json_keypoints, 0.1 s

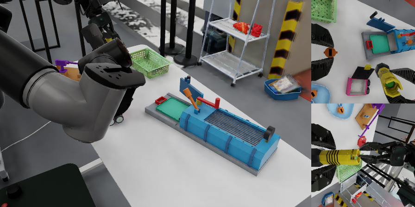R 419 37 226, 47 77 -43, 85 -26 46, 34. L 467 183 187, 21 -55 -81, -98 -16 -14, 24. Camera 63 -853 722, 40 70 -59, 87 -50 0
{"right": {"points": [362.3, -55.7, 276.9, 395.7, 44.2, 213.2, 441.8, 29.8, 238.0]}, "left": {"points": [441.7, 248.5, 284.4, 445.0, 179.4, 183.9, 488.0, 186.5, 190.1]}}

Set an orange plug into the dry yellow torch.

{"right": {"points": [362.4, -55.7, 276.8, 410.3, 39.6, 221.0, 427.3, 34.3, 230.2]}, "left": {"points": [411.5, 238.7, 332.0, 426.3, 161.6, 240.7, 445.7, 162.4, 245.4]}}
